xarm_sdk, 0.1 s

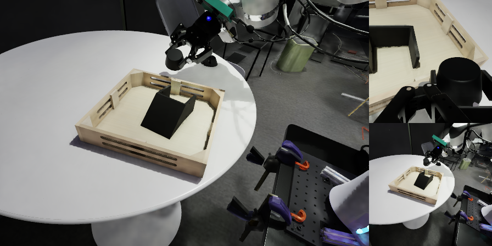R 617 -83 100, 36 74 -56, 93 -28 23, 58. Camera 352 425 375, 27 -68 -68, -88 -46 10
arm.set_servo_cartesian([617.0, -82.8, 99.8, 157.4, -52.5, 91.7])
arm.set_gripper_position(561)

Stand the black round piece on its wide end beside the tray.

arm.set_servo_cartesian([629.8, -121.5, 87.8, 168.5, -63.9, 74.6])
arm.set_gripper_position(171)
